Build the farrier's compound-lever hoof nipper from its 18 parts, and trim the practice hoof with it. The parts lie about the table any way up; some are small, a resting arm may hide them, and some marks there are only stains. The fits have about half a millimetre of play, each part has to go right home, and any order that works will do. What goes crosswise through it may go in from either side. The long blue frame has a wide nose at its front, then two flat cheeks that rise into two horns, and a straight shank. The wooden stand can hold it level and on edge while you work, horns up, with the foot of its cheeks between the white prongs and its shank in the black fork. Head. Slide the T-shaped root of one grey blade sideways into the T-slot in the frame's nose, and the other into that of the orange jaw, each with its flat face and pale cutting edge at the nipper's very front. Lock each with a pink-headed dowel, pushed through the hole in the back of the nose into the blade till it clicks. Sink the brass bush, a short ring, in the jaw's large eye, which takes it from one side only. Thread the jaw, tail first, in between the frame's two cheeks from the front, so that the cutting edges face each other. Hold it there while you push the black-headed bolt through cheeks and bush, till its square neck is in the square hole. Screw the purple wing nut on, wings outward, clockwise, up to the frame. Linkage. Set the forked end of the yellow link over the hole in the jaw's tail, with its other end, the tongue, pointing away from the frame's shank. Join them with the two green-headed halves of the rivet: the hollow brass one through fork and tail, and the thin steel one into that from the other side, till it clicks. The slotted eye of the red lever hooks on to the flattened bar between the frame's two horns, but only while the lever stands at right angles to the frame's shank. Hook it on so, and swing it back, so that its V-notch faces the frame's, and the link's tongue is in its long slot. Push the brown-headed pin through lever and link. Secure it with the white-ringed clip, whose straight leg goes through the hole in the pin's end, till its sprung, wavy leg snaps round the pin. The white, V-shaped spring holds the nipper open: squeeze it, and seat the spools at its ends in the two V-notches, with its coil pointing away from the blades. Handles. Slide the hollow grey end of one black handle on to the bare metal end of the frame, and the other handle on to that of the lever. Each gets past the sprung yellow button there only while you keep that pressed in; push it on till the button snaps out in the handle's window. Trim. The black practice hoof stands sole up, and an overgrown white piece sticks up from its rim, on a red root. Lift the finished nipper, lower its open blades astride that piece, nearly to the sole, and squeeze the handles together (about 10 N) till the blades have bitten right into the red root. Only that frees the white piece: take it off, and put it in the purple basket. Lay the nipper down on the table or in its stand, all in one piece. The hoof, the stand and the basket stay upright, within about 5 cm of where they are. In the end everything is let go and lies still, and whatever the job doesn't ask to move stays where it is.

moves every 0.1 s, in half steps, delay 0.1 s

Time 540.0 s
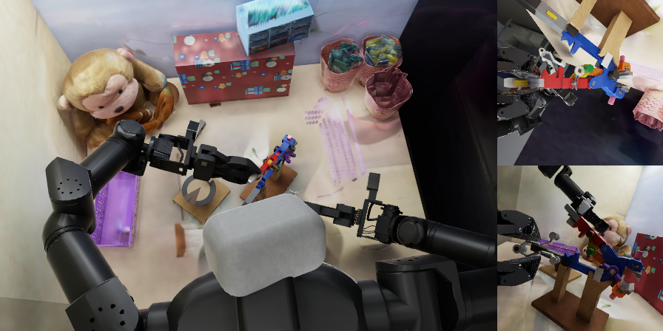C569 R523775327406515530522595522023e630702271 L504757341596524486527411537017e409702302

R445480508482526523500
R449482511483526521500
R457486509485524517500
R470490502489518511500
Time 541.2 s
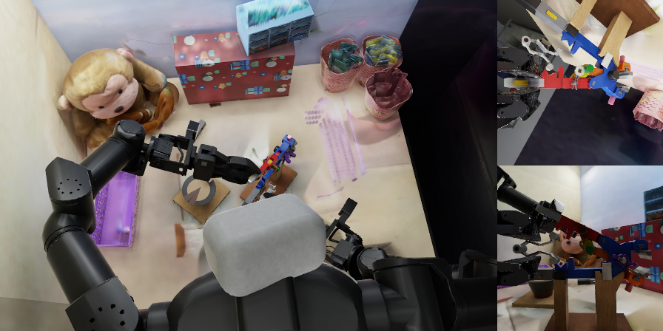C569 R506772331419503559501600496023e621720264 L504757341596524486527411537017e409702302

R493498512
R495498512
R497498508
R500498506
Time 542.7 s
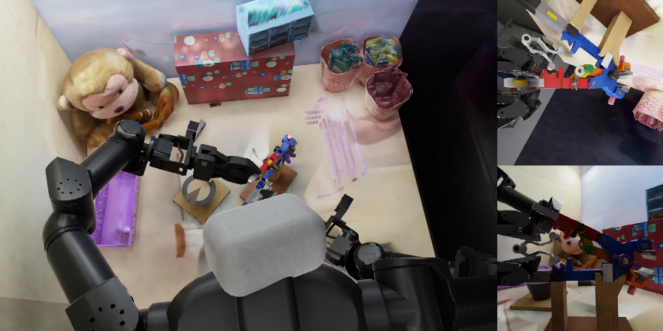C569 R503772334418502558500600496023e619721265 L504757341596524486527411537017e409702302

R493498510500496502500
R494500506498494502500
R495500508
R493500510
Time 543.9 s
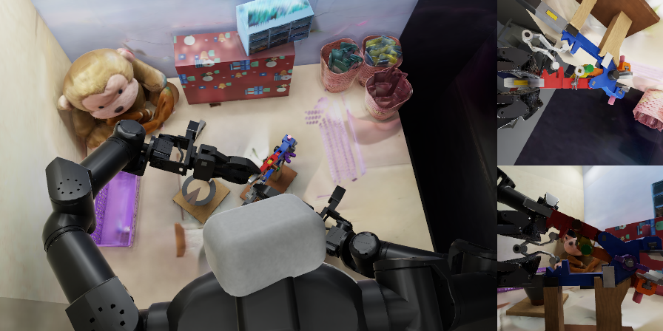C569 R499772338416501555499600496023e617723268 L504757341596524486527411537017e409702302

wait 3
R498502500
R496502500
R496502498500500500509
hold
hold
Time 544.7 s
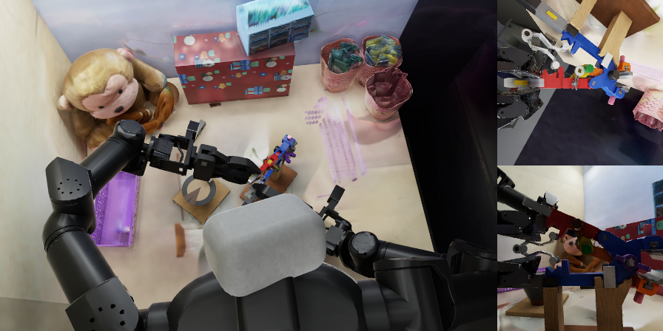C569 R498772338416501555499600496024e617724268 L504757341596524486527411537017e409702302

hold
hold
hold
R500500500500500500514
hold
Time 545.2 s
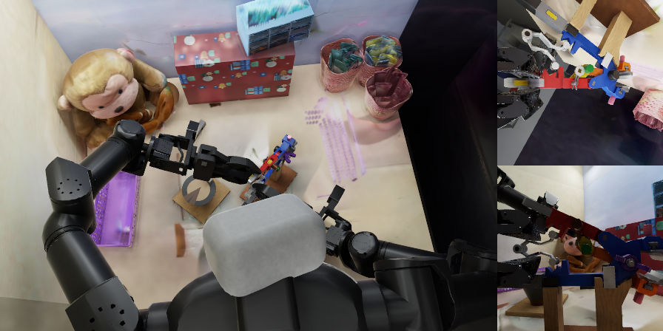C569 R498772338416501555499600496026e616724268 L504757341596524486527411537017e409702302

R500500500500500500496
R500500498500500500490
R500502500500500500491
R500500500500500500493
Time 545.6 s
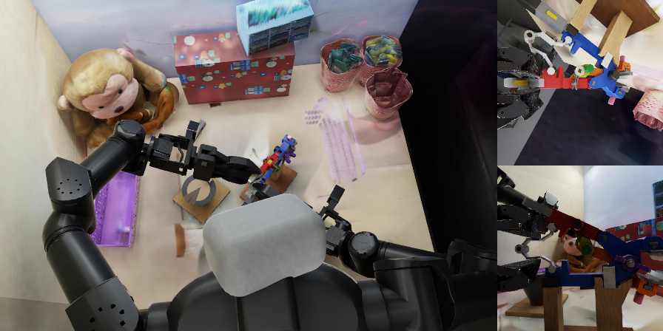C569 R498772338416501555499600496033e616724268 L504757341596524486527411537017e409702302

R500500500500500500494
R500498500500500500494
R500498500500500500507
hold
hold
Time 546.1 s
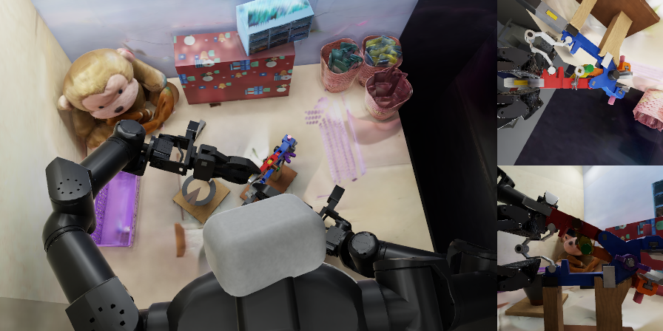C569 R498772338416502555499600496033e616724268 L504757341596524486527411537017e409702302

hold
hold
hold
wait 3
R500500500500500500514
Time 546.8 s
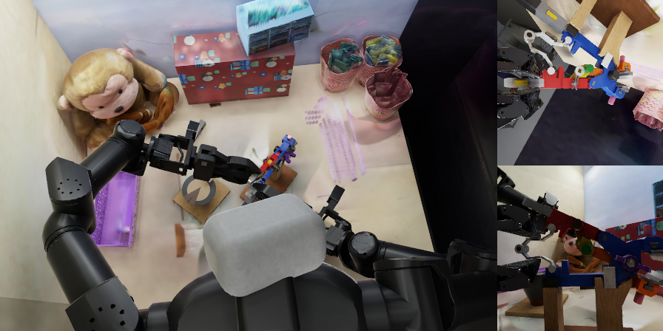C569 R498772338416501555499600496033e616724268 L504757341596524486527411537017e409702302

hold
R500502500500500500496
R500502500500500500491
R500500500500500500492
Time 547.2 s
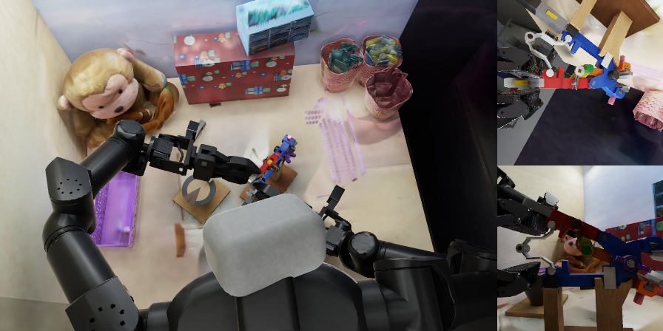C569 R498772338416501555499600496039e616724268 L504757341596524486527411537017e409702302

hold
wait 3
R500502500500500500504
hold
hold
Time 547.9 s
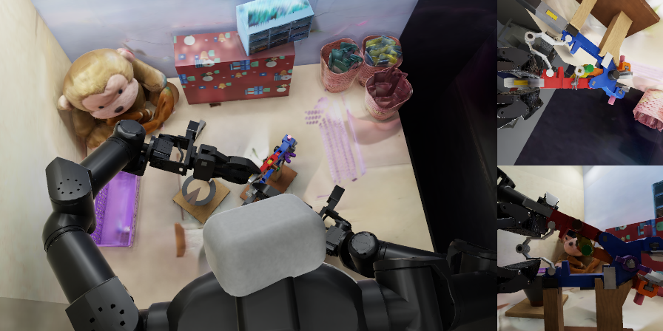C569 R498772338416501555499600496037e616724268 L504757341596524486527411537017e409702302

hold
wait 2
R500500500500500500507
R500500500500500500507
R500498500500500500505
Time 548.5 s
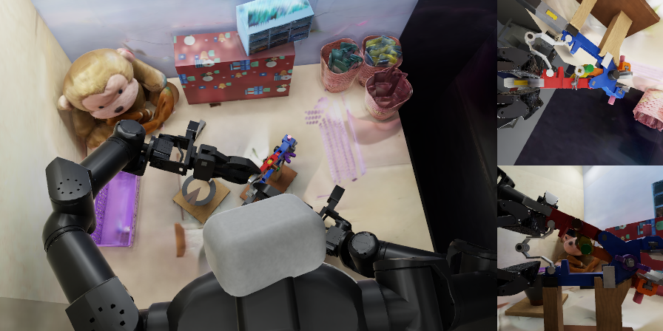C569 R499772338416501555499600496042e616724268 L504757341596524486527411537017e409702302

hold
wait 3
R504500496
R510500493
R517500489
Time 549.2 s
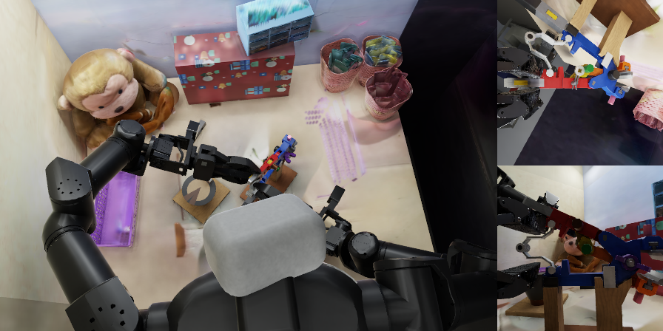C569 R499772337416502555499600496045e617723268 L504757341596524486527411537017e409702302

R517500489
R513500491
R510500493
R510498493
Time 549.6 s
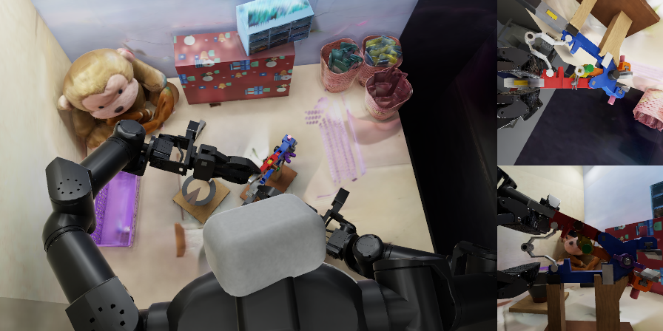C569 R502772336416502555499600496045e619722267 L504757341596524486527411537017e409702302

R510500493
R510500495
R508500495
R504498496
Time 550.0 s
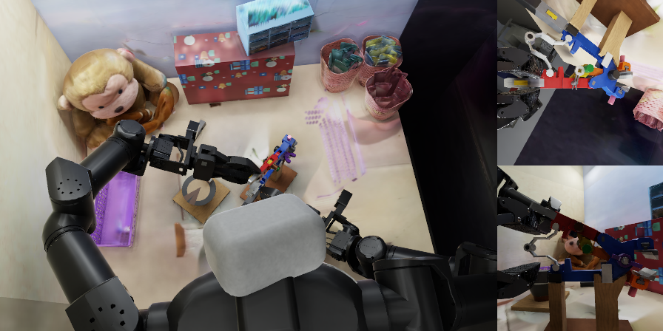C569 R504772335416502555499600496045e620721267 L504757341596524486527411537017e409702302

hold
hold
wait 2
L500500500500500500517
L500500500500500500517
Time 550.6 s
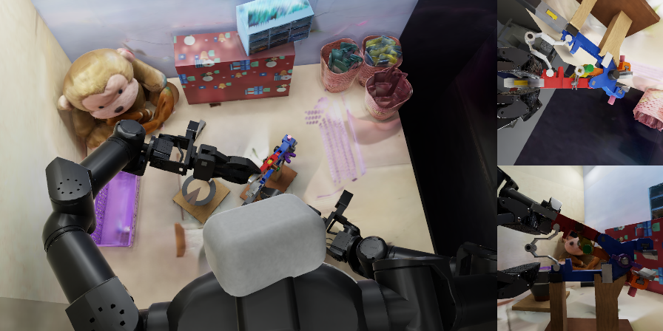C569 R504772334416502555499600496045e620720267 L504757341596524486527411537018e409702302

L500502500500500500515
L500502500500500502506
L500502500
hold
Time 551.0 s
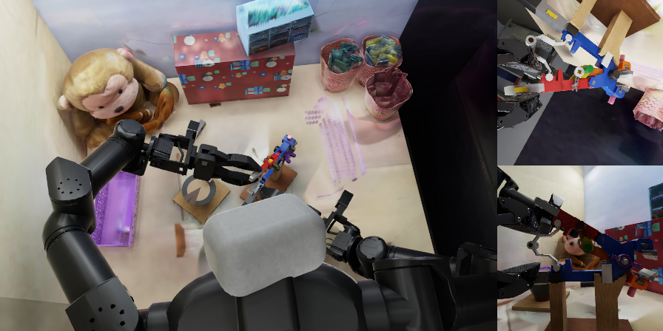C569 R504772334416502555499600496045e620720267 L505757341596524485528411537033e409701302

hold
hold
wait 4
R504492496512488497489 L470494504
R510484493522478495489 L441486510
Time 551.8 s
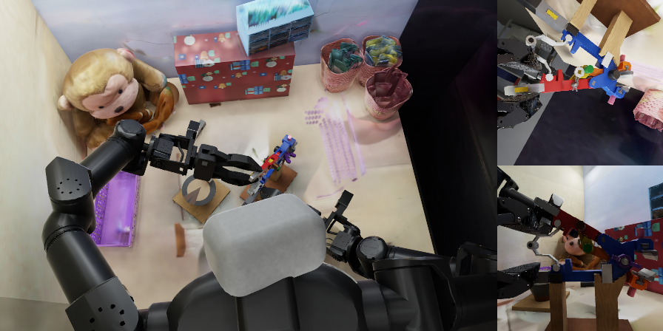C569 R504772333415501553499600497044e620720267 L504757341596524485528411537033e409701302

R520484501529476492491 L441478514507506510500
R520482501529474492500 L461474514513512519500
R520480499529474492500 L475482508519518521500
R522478501531476492500 L476506502521520523500
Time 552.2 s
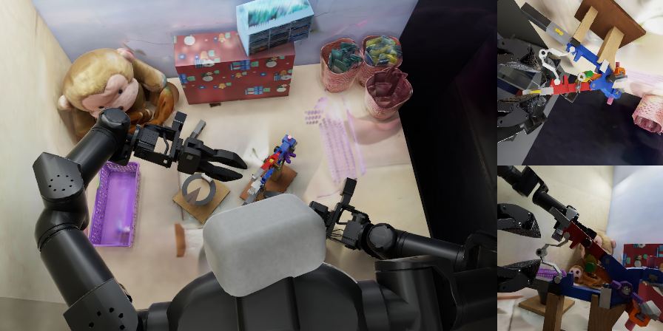C569 R506768331407496536502599516035e622715271 L493755343592534481539413530033e407696303

R520478501529476492500 L478524499521518523500
R520478501529474492500 L478530501521518521500e503468510
R518476503531474492500 L476536502523518520500e505472510
R518476507531476492500 L472538506523518522500
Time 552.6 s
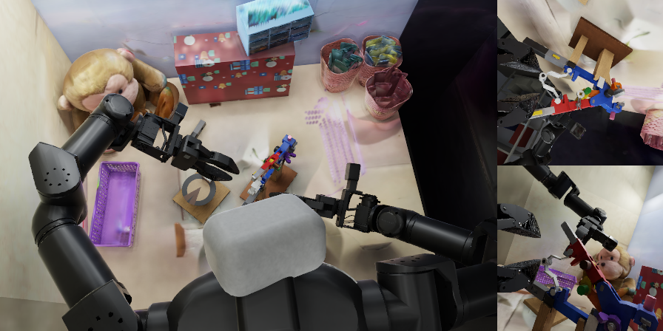C569 R510763329402495517501593536035e624711276 L487762342581553476557419511033e408690305

R516476507529476492500 L471536512523518520500
R516478507529476492500 L471532522525518520500
R513476509530476494500 L472528530525516518500
R511478509530474494500 L472528532525516518500
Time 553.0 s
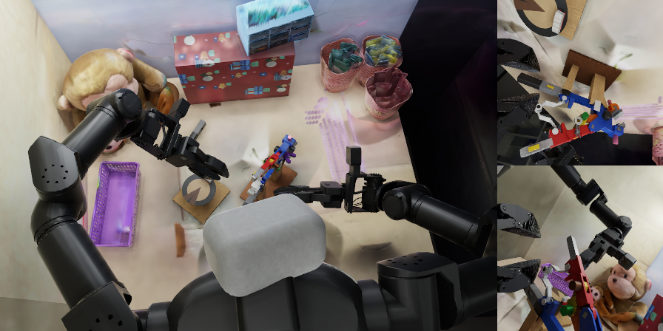C569 R513759328400498498497584554035e624708280 L478772345567570477570429490033e409687307

R509478511529474492500 L469532538527516518500
R505478510528476494500 L469532540527516518500e508482507
R503478512528476494500e489502521 L469532544525516518500e508484507
R503482510526476494500 L465534544525516518500
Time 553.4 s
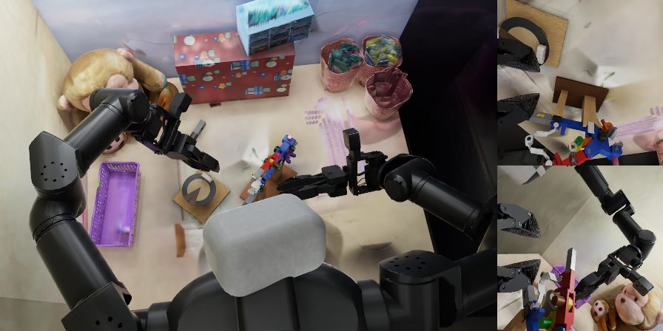C569 R515755328402506479489572568035e623706285 L470780354554583485577444470033e409685307

R501482514520486497500 L484520529515510509500
R499488512518488497500 L484520529513508509500
R499488508520482495500 L473530544521508513500
R497488510518484495500 L477526539517506511500
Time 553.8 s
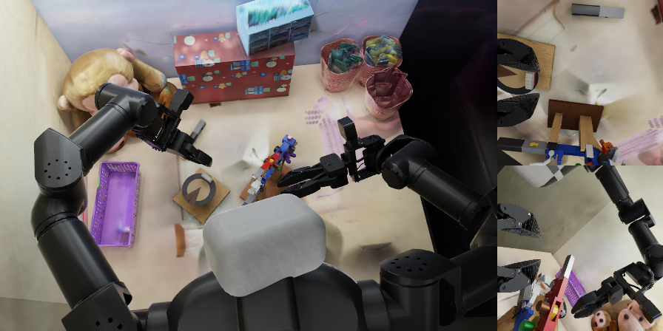C569 R516753329406512468482562576035e621706289 L464786362544589494580458457033e410684308

R497488512518486495500 L480526535515506511500
R497490510518482495500 L473532544517506513500
R495490510518482497500 L473532546517506513500
R493492512518484497500 L471532546517502513500
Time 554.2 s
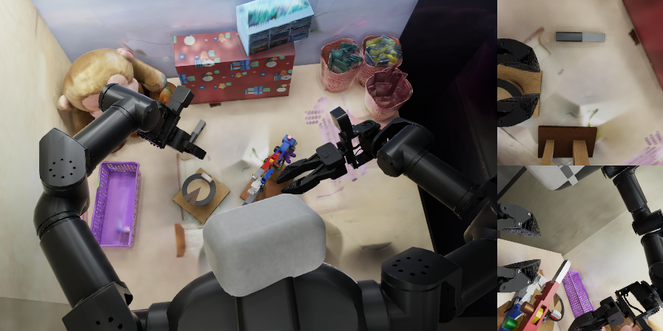C569 R515750331411520458474552581035e618706293 L457792371535593505581472448033e412686308

R495492510518484495500 L469534548517500515500
R493490512518484495500 L467536550515500515500
R495494510512490497500 L484522529507500508500
R493494510514488497500 L482524525509494511500e512524501
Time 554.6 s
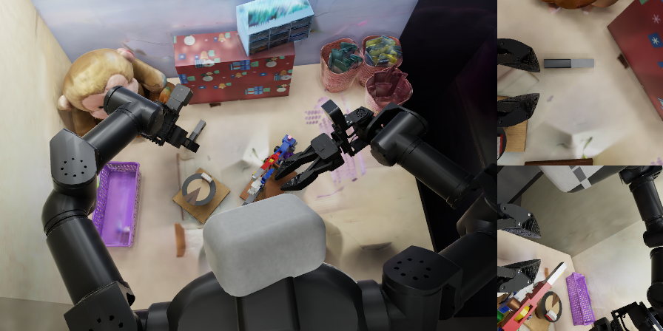C569 R514749332417528451466543583035e615705298 L450798381525595515583487445033e414689309

R493494512520482495500 L471532538515490519500e516532499
R491490513518484497500 L482530529511490513500
R489492515520482495500 L501512512504496502500
R489496515524478494500 L506500502
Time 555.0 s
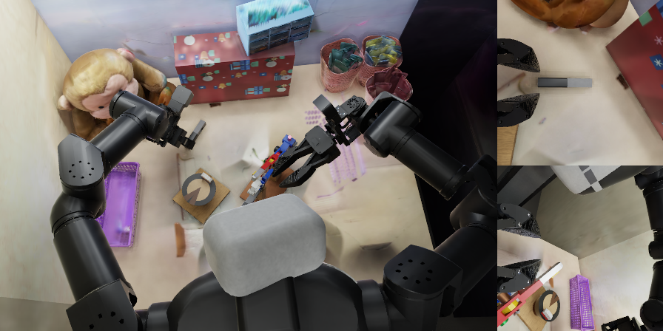C569 R514748333424536446457534584035e612704302 L445804387514596524586500449033e417693309

R483490519528474496500 L506498502
R483492521528474494500 L506498500
R481494521528474494500 L506498500
R481494521528474494500 L506498500
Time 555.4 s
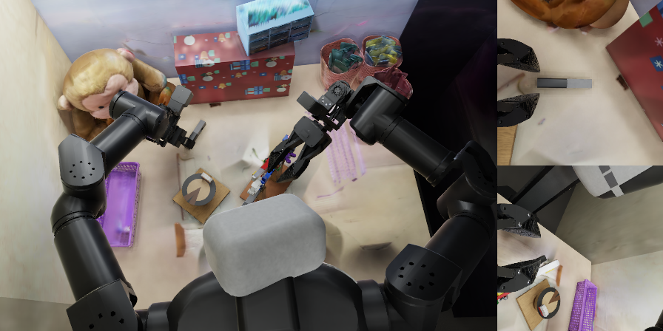C569 R511747336436550441443521580035e606703309 L445804387514596524586500450033e417693309

R481498521528476494500 L506498500
R481498519526476494500 L504500500
R487500513516486495500
R487500511514488497500
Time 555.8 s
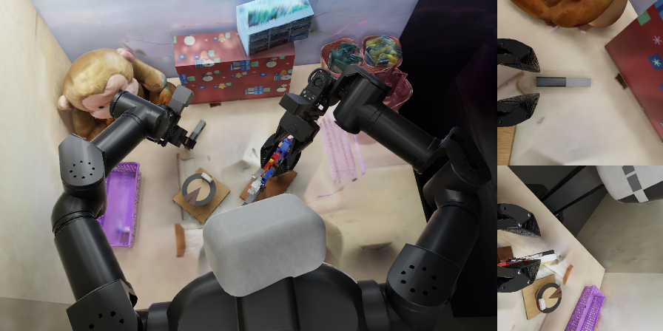C569 R508747339449563442431509571035e599701315 L445804387515596524586499450033e417693310

R491502511516486497500
R487500511516486497500
R491502511512490497500e487476517
R491502509512488497500e487472517
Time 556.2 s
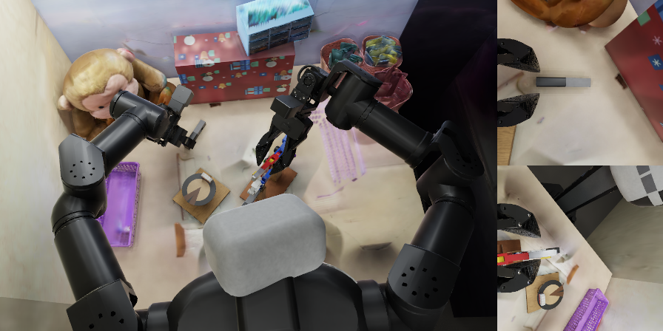C569 R506747341455570444424504565035e596699317 L445804387515596524586499450033e417693310

R493504510516486495500
R491504509516486495500
R492502507512488497500
R494500504506494498500
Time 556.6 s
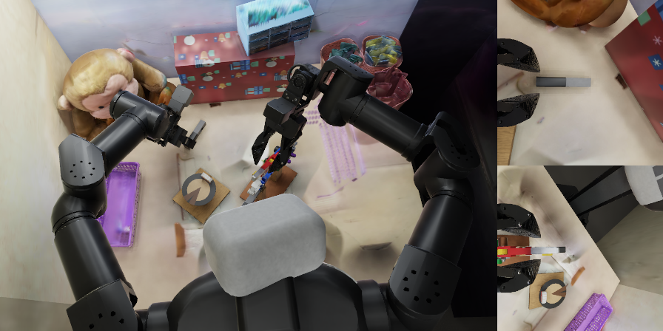C569 R505748342463577448419500558035e593695320 L445804387515596524586499450033e417693310

R498500504e500488504
Re502488502
R502500504
R502500504
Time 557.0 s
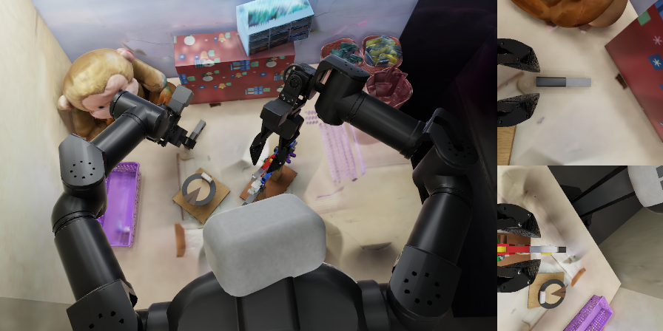C569 R504748342464578448417500556035e592694321 L445804387515596524586499450033e417693310

R500500504
hold
hold
hold
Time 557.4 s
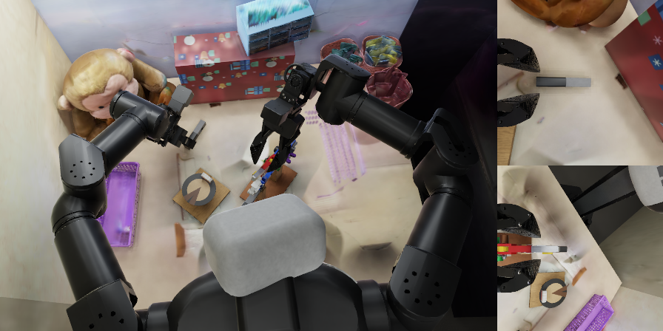C569 R504748343464578448418499557035e592694321 L445804387515596524586499450033e418693310

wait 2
L502516506500500504500
L503530510
L506532506500500504500
L498526504
L498522506
